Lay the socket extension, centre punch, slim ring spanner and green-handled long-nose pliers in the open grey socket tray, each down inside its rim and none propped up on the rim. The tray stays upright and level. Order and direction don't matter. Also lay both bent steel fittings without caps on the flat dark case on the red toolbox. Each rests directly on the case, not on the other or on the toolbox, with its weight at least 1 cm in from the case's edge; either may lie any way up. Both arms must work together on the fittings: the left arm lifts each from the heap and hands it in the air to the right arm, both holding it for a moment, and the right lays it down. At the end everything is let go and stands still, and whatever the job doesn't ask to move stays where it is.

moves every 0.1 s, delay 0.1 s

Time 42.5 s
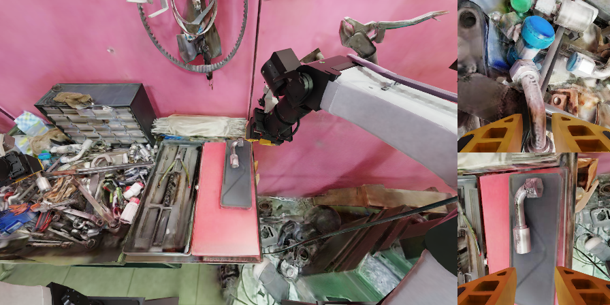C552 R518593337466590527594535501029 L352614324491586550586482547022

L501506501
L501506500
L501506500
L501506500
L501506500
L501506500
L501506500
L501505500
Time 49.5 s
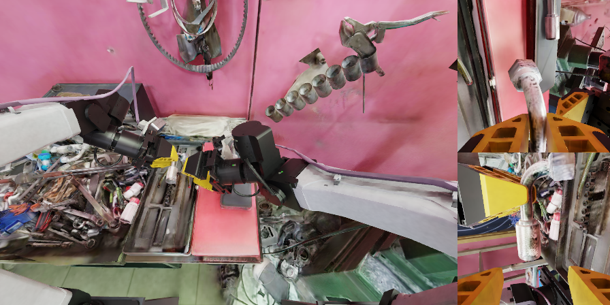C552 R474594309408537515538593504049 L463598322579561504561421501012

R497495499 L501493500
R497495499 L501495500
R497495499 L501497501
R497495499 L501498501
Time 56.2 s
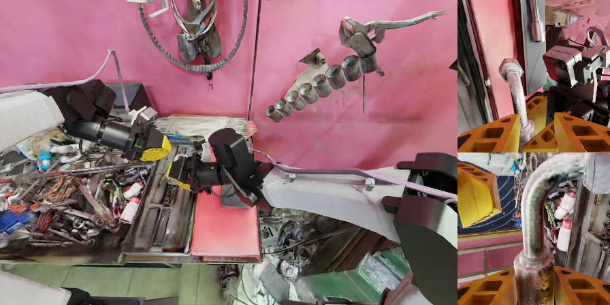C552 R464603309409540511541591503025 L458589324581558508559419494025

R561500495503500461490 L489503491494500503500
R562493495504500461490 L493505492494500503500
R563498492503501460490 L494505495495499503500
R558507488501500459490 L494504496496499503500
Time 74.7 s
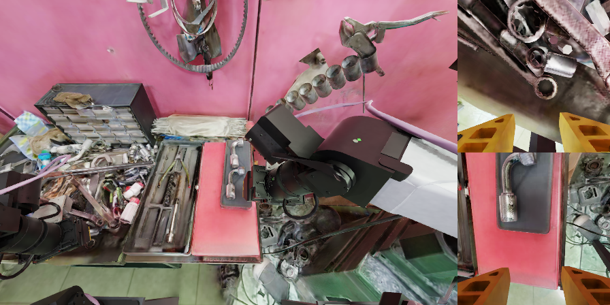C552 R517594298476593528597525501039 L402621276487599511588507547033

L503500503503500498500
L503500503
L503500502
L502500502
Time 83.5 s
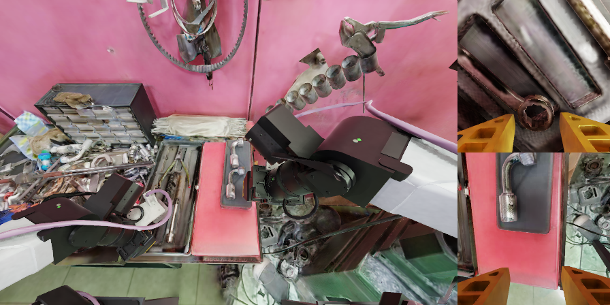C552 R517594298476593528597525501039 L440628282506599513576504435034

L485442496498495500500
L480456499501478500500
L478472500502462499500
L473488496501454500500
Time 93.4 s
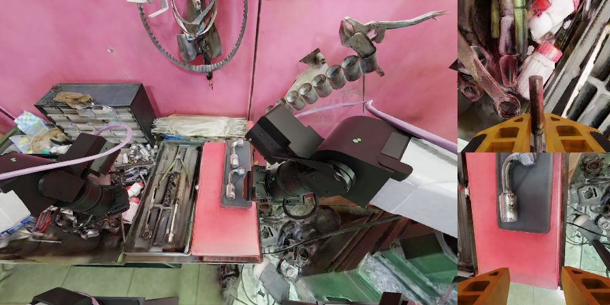C552 R517594298476593528597525501039 L432613296490597521593502536009

L545501527512523498491
L537513524511514499491
L528519519509511499491
L519523513507510500491
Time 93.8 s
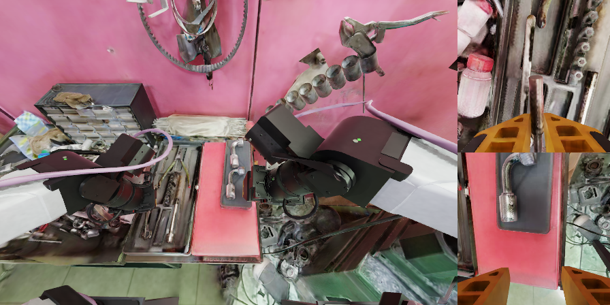C552 R517594298476593528597525501039 L444619300496597525599500516009

L511517512507506499491
L509511512507504499491
L507507513508502499491
L506506512508502499491
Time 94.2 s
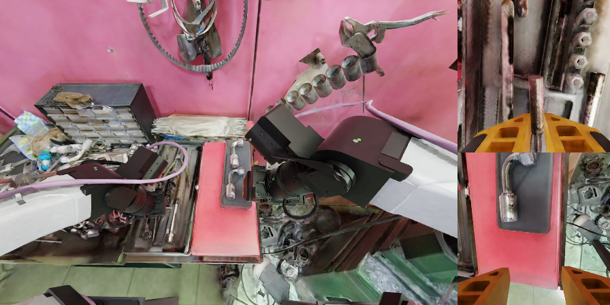C552 R517594298476593528597525501039 L446626300496597524599501512009

L503508509506501499491
L501509507504501499491
L501504507504501499491
L502499508505501498491
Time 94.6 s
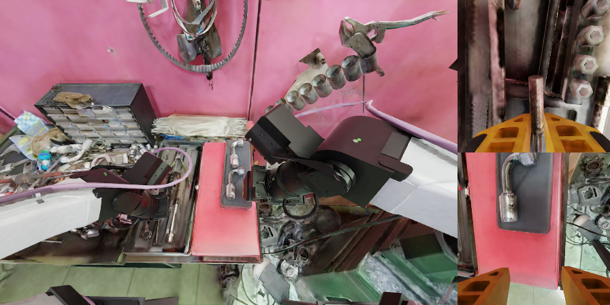C552 R517594298476593528597525501039 L446631299496597523599501512009

L503495508506501498491
L503495508506501498491
L503495507505501498491
L502495507505501499491
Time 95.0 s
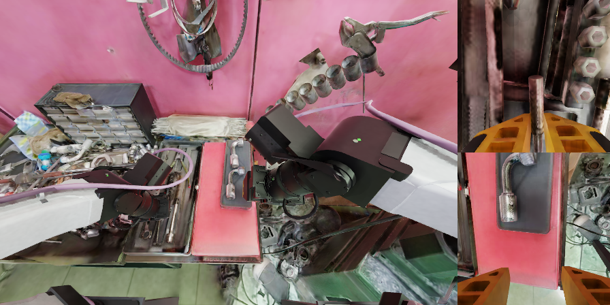C552 R517594298476593528597525501039 L446631300496597524599501512009

L502495506505501499491
L502495506505501499491
L502495506505501499491
L501495506505501499491
L501495506505501499491
L501495506505501499491
L501495506505501499491
L501495506505501499491
L501495506504501499491
L501495505504501499514
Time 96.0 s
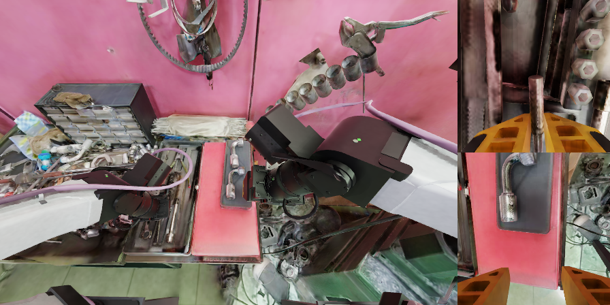C552 R517594298476593528597525501039 L447631300497597525599500511009

L501496505503500499511
L501496504502500500509
L500495503
L500495502
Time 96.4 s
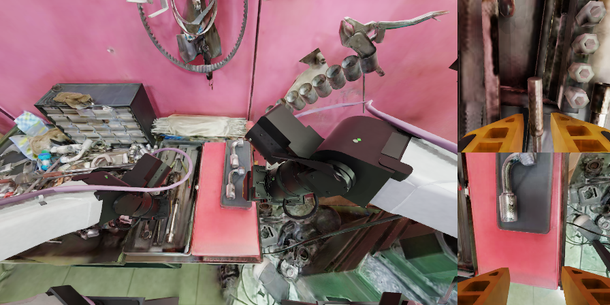C552 R517594298476593528597525501039 L447631301498596526599499511020

L500495503
L496486495499500502500
L491476488496500503500
L490460488496500503500
L491448491
L494445495500501501500
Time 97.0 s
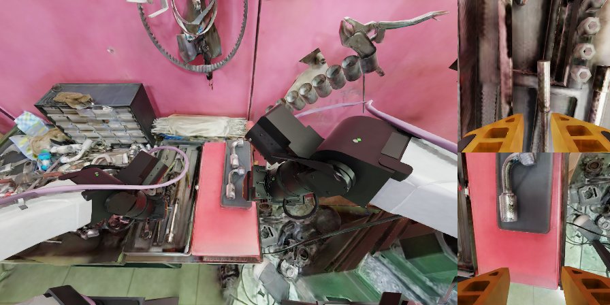C552 R517594298476593528597525501039 L446623299497597524599501511020

L493448494500500501500
L494457497501500500500
L496463501502500500500
L496476501
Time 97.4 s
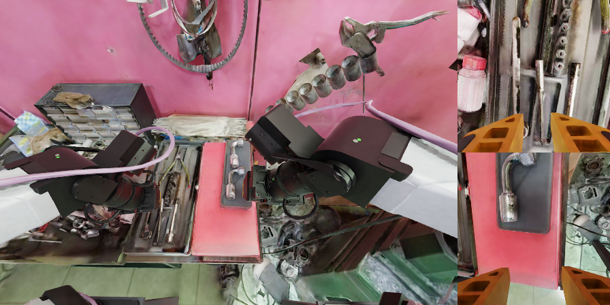C552 R517594298476593528597525501039 L445609299498596527599499511020

L497484500
L497490499
L498490500
L498490502
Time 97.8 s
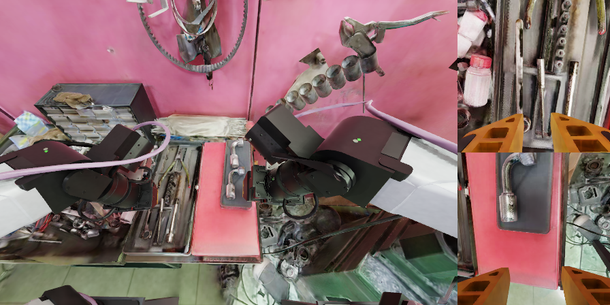C552 R517594298476593528597525501039 L445608299497596526599500510020

L499489502
L499489502
L499489502
L499489503
L499489503
L499489503
L499489503
L499489503
L499489503
L499491503
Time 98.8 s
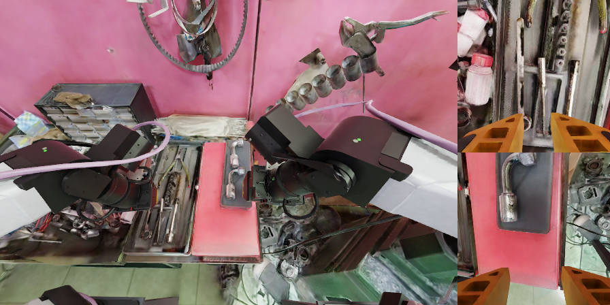C552 R517594298476593528597525501039 L445607299498596527599500510020

L499494501
L499498500
hold
hold
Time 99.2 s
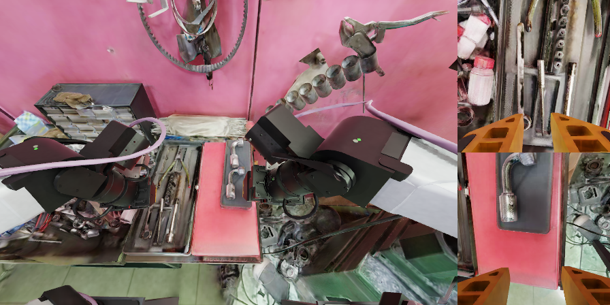C552 R517594298476593528597525501039 L445606299498596528599499510020

hold
hold
hold
hold
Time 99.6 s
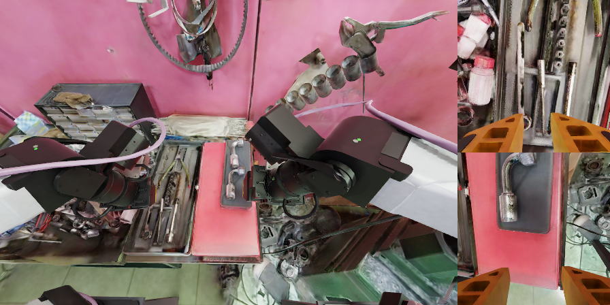C552 R517594298476593528597525501039 L445606299498596528599499510020

done
